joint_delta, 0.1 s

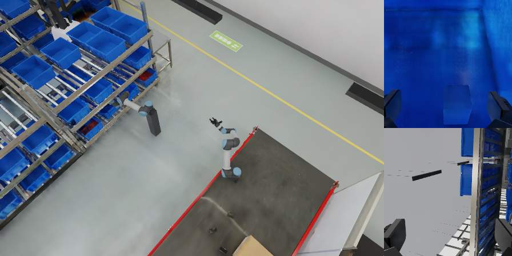R joints -138 -44 81 -73 47 -63, 405 -73 255, -3 91 42, -1 42 -91, 85. L joints -78 -4 60 -182 -95 6, -289 1676 -266, -4 59 -81, 100 7 0, 85. Camera -1248 -1064 3416, 37 31 -88, 65 -76 1

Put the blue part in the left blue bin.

R500500500500500500501 L500500500500500499501
